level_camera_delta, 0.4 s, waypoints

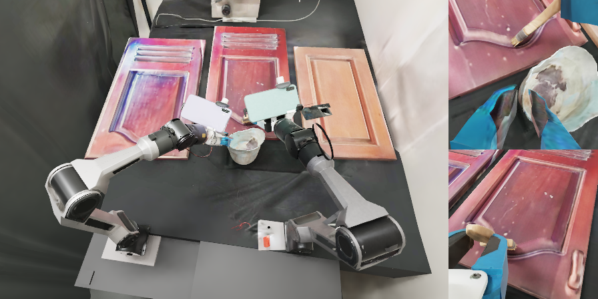R 109 714 542, -21 57 79, 97 -1 26, 25. L 11 782 482, 45 76 46, 84 -19 -50, 8. Camera 883, -1 88 48, 100 1 0

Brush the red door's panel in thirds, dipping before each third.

R500495500500500500475 L500500500500500500498
